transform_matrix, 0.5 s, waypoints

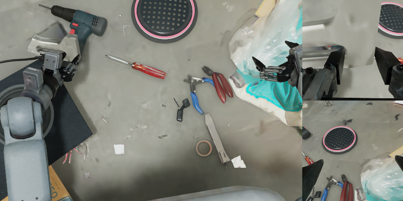R 415 -318 371, 77 25 -58, 29 -96 -2, 101. L 532 231 232, 69 -37 -62, -40 -91 10, 40. Camera 135 48 1336, 19 -3 -98, -16 -99 0
right matrix: 0.565 0.291 0.772 0.415 0.152 -0.956 0.250 -0.318 0.811 -0.024 -0.585 0.371; gripper: 0.101
left matrix: 0.605 -0.400 0.688 0.532 -0.178 -0.911 -0.373 0.231 0.776 0.103 -0.622 0.232; gripper: 0.040

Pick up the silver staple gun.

left matrix: 0.804 -0.229 0.549 0.496 -0.097 -0.961 -0.258 0.151 0.587 0.154 -0.795 0.250; gripper: 0.000
